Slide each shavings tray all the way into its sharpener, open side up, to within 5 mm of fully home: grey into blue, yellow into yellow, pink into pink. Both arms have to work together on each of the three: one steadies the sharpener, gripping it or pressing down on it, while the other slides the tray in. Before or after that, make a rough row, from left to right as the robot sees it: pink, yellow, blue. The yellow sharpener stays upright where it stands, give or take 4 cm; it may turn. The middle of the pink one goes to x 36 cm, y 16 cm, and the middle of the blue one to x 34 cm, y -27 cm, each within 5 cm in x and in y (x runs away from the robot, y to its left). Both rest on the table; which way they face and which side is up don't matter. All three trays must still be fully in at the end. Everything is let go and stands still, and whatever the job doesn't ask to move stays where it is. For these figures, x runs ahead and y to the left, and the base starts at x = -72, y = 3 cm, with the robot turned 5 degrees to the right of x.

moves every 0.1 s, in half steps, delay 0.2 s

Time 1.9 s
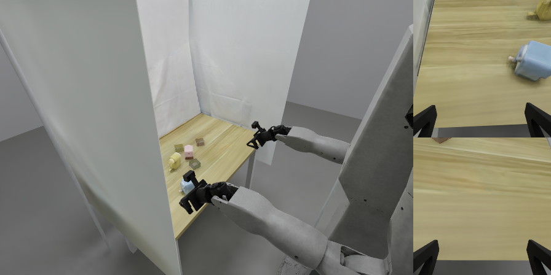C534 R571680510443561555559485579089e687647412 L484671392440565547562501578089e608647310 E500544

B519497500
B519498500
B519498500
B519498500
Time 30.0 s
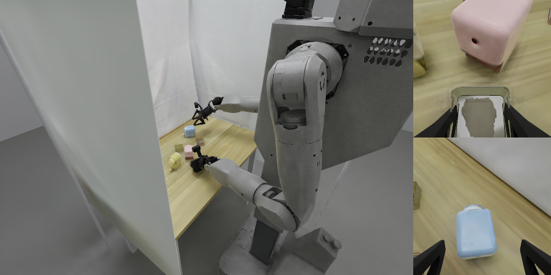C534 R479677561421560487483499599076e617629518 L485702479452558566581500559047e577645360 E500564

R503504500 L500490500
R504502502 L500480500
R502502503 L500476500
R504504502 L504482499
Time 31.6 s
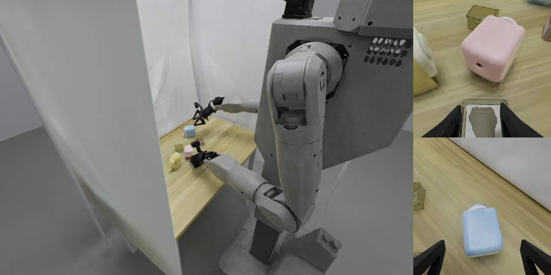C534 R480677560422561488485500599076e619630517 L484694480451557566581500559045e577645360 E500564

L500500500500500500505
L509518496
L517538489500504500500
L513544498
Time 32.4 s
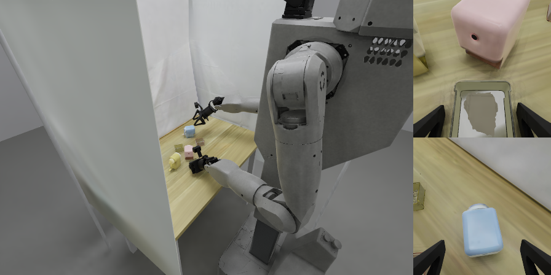C534 R480677560422561488485500599076e619630517 L486702478452558566581501558066e576645359 E500564

L502498506502500499492
L502498506502500499492
L502498506500500500492
L501496504
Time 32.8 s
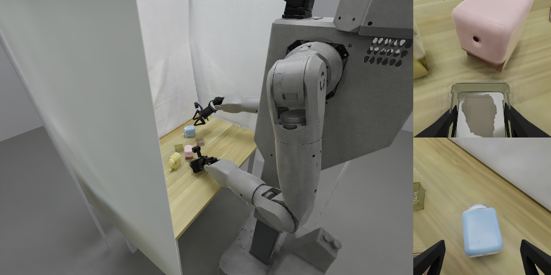C534 R480677560422561488485500599076e619630517 L485702479452557566581501558047e576645360 E500564

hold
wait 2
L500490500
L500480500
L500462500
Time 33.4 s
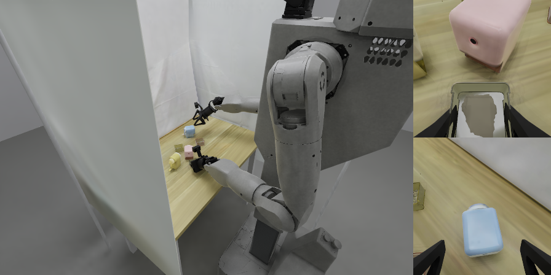C534 R480677560422561488485500599076e619630517 L485702480452558566581501558047e576645360 E500564

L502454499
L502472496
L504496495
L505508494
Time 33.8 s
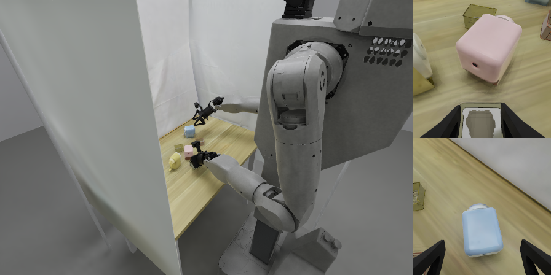C534 R480677560422561488485500599076e619630517 L484692481452556567581500558038e576645360 E500564

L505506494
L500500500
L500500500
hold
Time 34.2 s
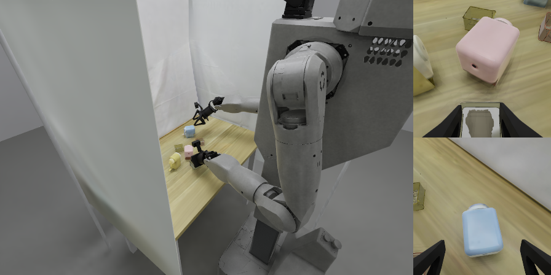C534 R480677560422561488485500599076e619630517 L485694480452557567581500558038e577645359 E500564

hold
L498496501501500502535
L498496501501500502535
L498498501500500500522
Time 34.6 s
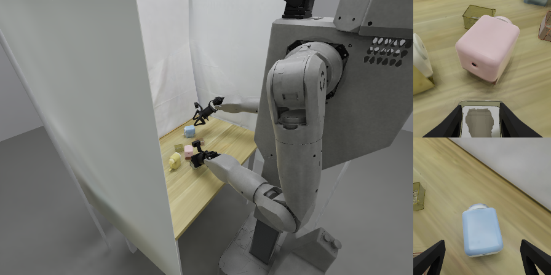C534 R480677560422561488485500599076e619630517 L485694480452557567581500558045e577645359 E500564

L498498501500500500505
L502512496
L507522492
L506526491
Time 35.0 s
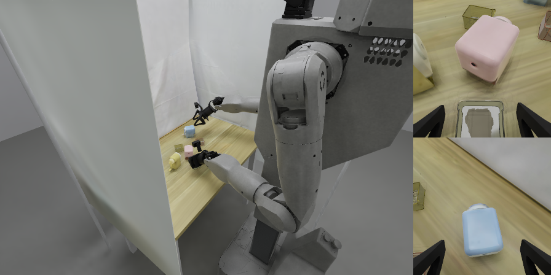C534 R480677560422561488485500599076e619630517 L485694480452557567581500558072e577645359 E500564

L507524490
L504516492
L501512494
L500514497
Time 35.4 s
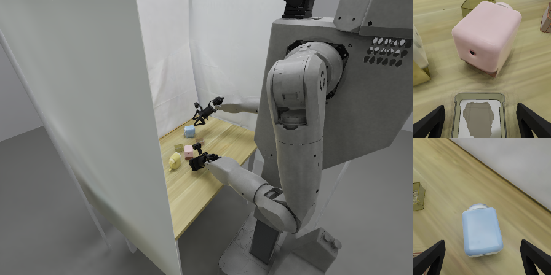C534 R480677560422561488485500599076e619630517 L486698479452557567581500558072e577645359 E500564

L500516497
L500516497
L499510498
L497504500
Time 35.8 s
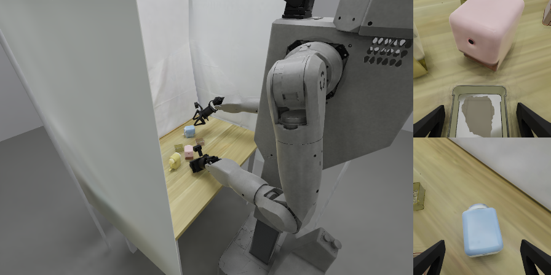C534 R480677560422561488485500599076e619630517 L487701479452557567581500558072e577645359 E500564

hold
L499500498503500500464
L497498500503500500464
L499500498500500500477
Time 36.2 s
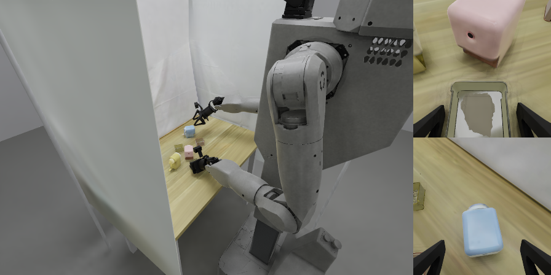C534 R480677560422561488485500599076e619630517 L487702479452557567581500558059e577645359 E500564

L500500500500500500489
L500500500500500500489
L500500500500500500489
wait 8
L500498500
L500494500
L500490500
L500490500
L500488500
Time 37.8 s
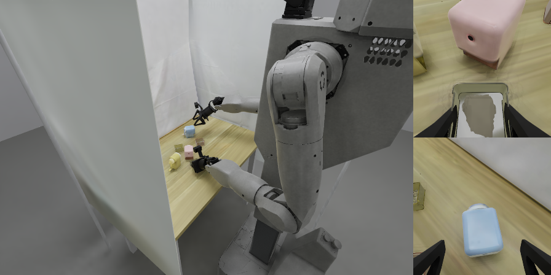C534 R480677560422561488485500599076e619630517 L487701479452556567581500558047e577645359 E500564

L502490499
L502494499
hold
L502502496
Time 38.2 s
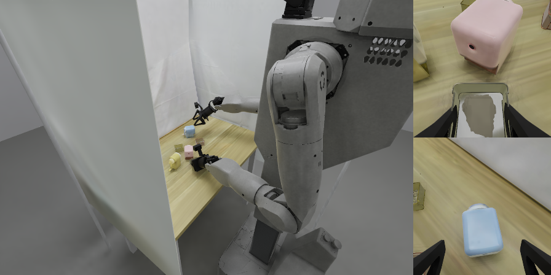C534 R480677560422561488485500599076e619630517 L486699479452556567581500558047e577645358 E500564

hold
hold
hold
hold
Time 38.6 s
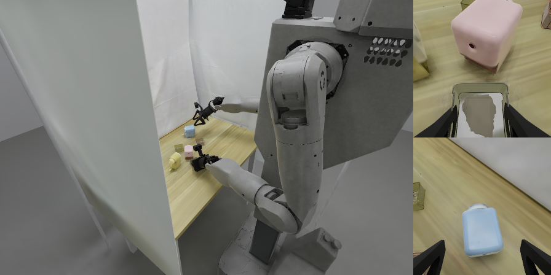C534 R480677560422561488485500599076e619630517 L487699479452556567581500558047e577645358 E500564

hold
L504498485500516500490
L507496470499532498490
L499498453497538502490
L492498446496536505490
L499494456500536503490
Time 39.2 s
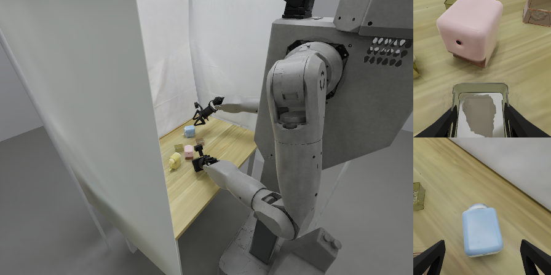C534 R480677560422561488485500599076e619630517 L489698476463557574589499545047e572644351 E500564

L503492460501536502490
L503492460501538502490
L498490461500538503490
L494490459500536503490
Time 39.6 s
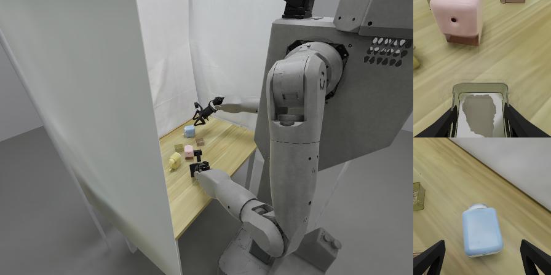C534 R480677560422561488485500599076e619630517 L491699467484557580598499520047e559641336 E500564

L495490461500536503490
L498492461500536503490
L498492461500536503490
L495492461501536502490
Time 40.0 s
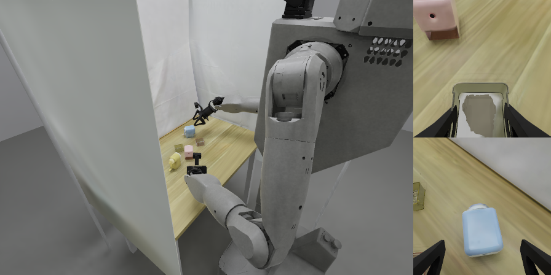C534 R480677560422561488485500599076e619630517 L493697458509557581599500490047e544635326 E500564

L495492461501536502490
L492496476500522503490
L492506486500514503490
L501516492503512500490
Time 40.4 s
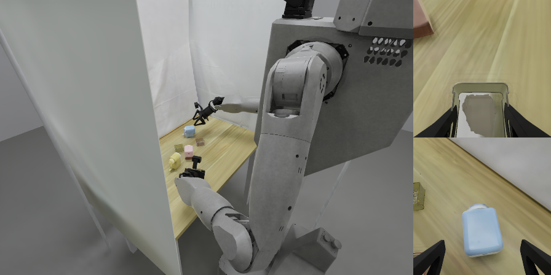C534 R480677560422561488485500599076e619630517 L493696451526558578595500469047e535631322 E500564

L506520491502514499490
L498516491500510500490
L493504498501506502490
L493504500
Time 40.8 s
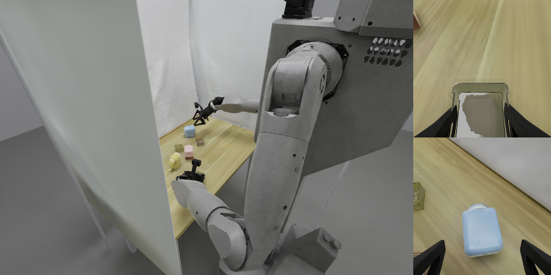C534 R480677560422561488485500599076e619630517 L494700448533557575592499460047e532630322 E500564

L497510502
L500514503
L500514503
L501508504
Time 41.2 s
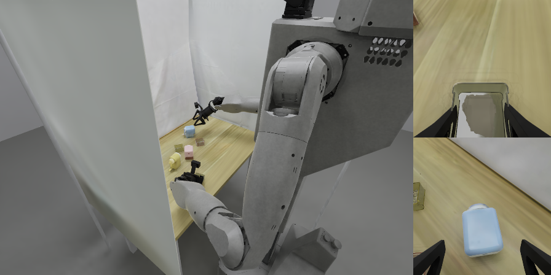C534 R480677560422561488485500599076e619630517 L493701448534557575591500459047e531630322 E500564

L501508504
L501506502
L501506502
L501508502
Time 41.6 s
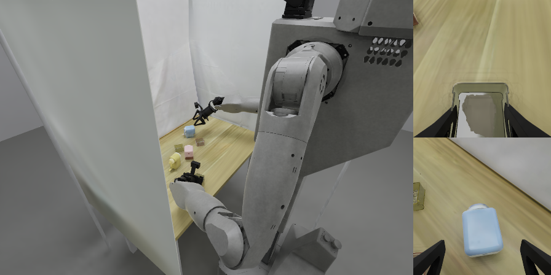C534 R480677560422561488485500599076e619630516 L493701448534556575591501458047e530630323 E500564

L503508500
L502506499
L500506500
L500504500
R504494472500504500500 L500504500498502501527
R509490443500508503500 L499504498497502502527
R511494439498506501500 L500500500497500500519
R515504434497506500500 L497496502
R512496430498508501500 L498496501
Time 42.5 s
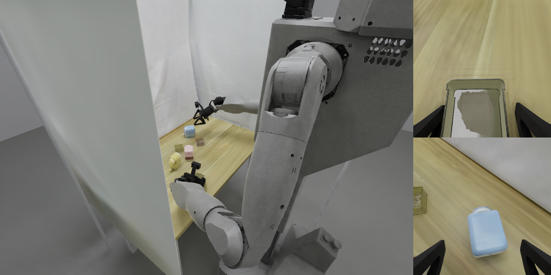C534 R482675553421561492489499599076e624633513 L494703448534558574591500458071e530631323 E500564

R509482423498508504500 L498496501
R506494442
R508498441 L495482494
R511494439498502501500 L492468489
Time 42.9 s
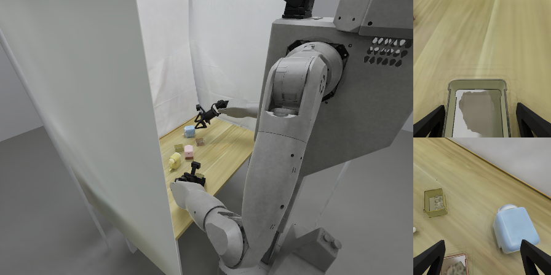C534 R484674543420560496495499600076e629636506 L493703448534558574591500458072e530630323 E500564

R509484423 L488460484
R510498444 L492474483
R511504442498492501500 L492468496500500500460
R512500436501486502500 L487450510500500500460
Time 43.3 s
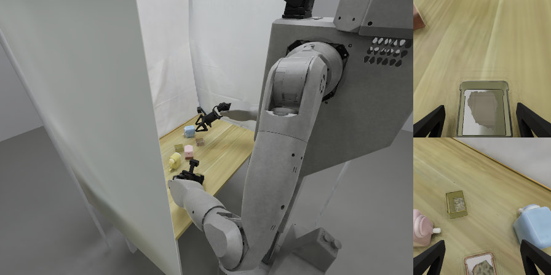C534 R486672529419559496495500600076e633639499 L490697446533558575591501459072e529629321 E500564

R513492428501484504500 L483436518500500500460
R510496450500488503500 L483454510500500500462
R512504453500488500500 L479460529501498502478
R512502443501482502500 L481460547
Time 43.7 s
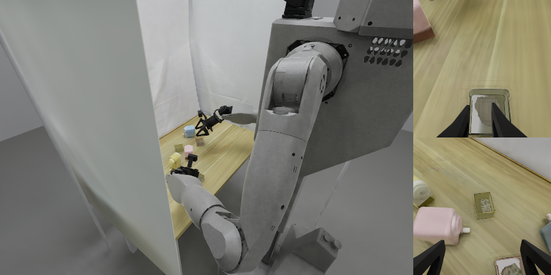C534 R487672518419557490488500599076e636640497 L489689448532559574592500460013e527628320 E500564

R513496428500478503500 L479454561500498500500
R511498452501486502500 L486460551
R511502454501486502500 L485464549
R512502443501480502500 L484468555500498500500
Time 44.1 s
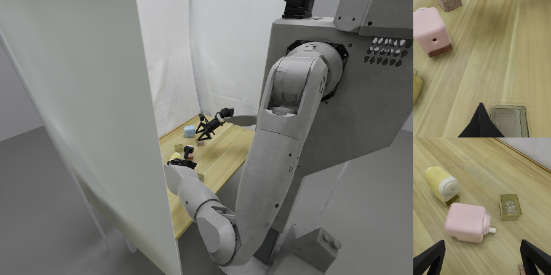C534 R489672505420557479475501597076e640639497 L483681457530559575593501462000e523629325 E500564

R514502429498476501500 L481466567
R509500456500484500500 L484468552
R506502468501484502500 L480476553501498502500
R506506468502480503500 L478488560498496501500
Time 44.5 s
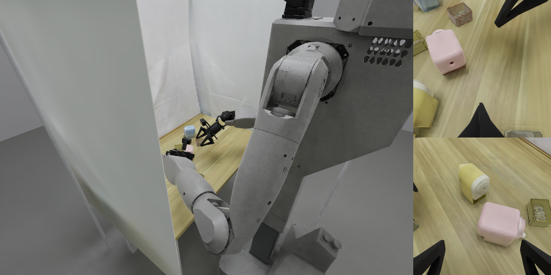C534 R492674494423557469464501593076e641638498 L481677466529559575593500463000e520631332 E500564

R507508460501476502500 L476488571500496500500
R506510475500484500500 L484480558
R504510482501484502500 L480486556501498502500
R504514479501480502500 L476498561498496501500
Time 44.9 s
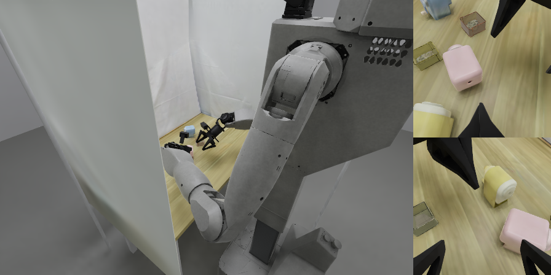C534 R493675485428556459451501587076e641637501 L477675477527560575594500466000e517634342 E500564

R505518471500476500500 L474504572
R502512483500484500500 L485492559
R501510484501484502500 L482492556501498502500
R503512478501478502500 L477500563501496502500
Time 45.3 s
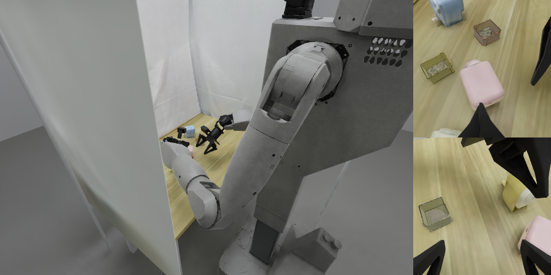C534 R494677480434555449439501580076e639636504 L472675488525561575595500468000e514635353 E500564

R505518471502476499500 L473510571498494501500
R501510484501484502500 L486498558
R499508483501484502500 L486496558
R505516471500476500500 L477504563500498500500
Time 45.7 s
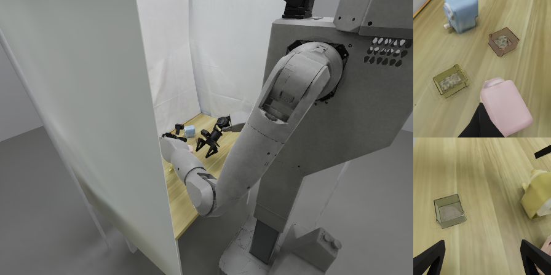C534 R496680474442555440429500570076e635636506 L468677498522562575596500472000e512636365 E500564

R505518466500474500500 L473508563
R501518469501474502500 L482498566503498500500
R498516464500474503500 L488496557
R498514464500478503500 L488500544501498502500
